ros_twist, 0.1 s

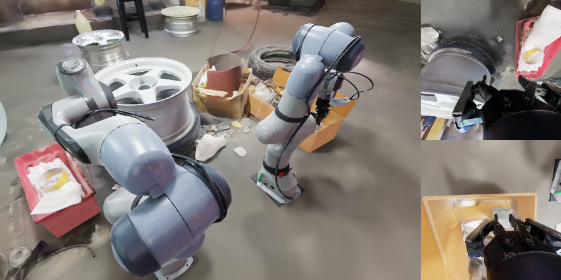R 88 -696 128, -14 16 -98, 2 99 16, 37. L 347 354 375, 44 0 -90, 0 100 0, 88. Camera -443 348 922, 63 -39 -67, -53 -85 0

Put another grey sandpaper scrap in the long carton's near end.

right_twist: {linear: {x: -0.021, y: 0.008, z: -0.079}, angular: {x: 0.00, y: 0.00, z: 0.00}}
right_gripper: {position: 0.000}
left_twist: {linear: {x: 0.000, y: 0.000, z: 0.000}, angular: {x: 0.00, y: 0.00, z: 0.00}}
left_gripper: {position: 0.088}
